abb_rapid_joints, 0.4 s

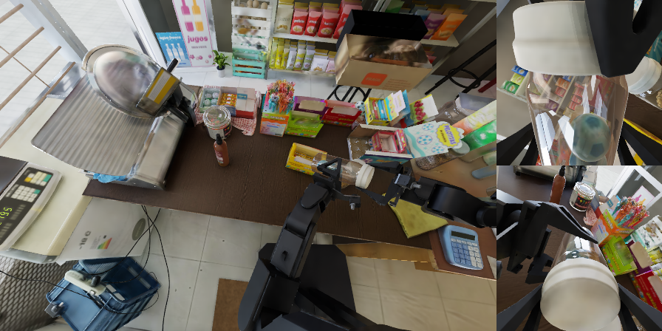R joints -53 29 85 -126 -27 -22 51, 351 46 278, 55 68 -48, 83 -39 40, 72. L joints -2 -23 -15 116 -37 -21 7, 394 98 238, 76 -65 2, -31 -39 -87, 71. Camera 154 397 755, 43 -1 -90, 1 -100 2
T_ROB_R: MoveAbsJ [-53.2,29.2,84.8,-125.9,-27.3,-22.0,50.9], vmax, fine, tool0;
T_ROB_R: g_MoveTo 72.0;
T_ROB_L: MoveAbsJ [-2.2,-22.6,-14.6,115.7,-36.7,-21.1,7.0], vmax, fine, tool0;
T_ROB_L: g_MoveTo 70.7;

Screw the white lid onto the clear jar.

T_ROB_R: MoveAbsJ [-53.4,27.8,84.9,-123.4,-27.7,-21.5,50.4], vmax, fine, tool0;
T_ROB_R: g_MoveTo 31.5;
T_ROB_L: MoveAbsJ [-2.3,-22.5,-14.6,115.3,-37.1,-20.5,7.7], vmax, fine, tool0;
T_ROB_L: g_MoveTo 30.1;
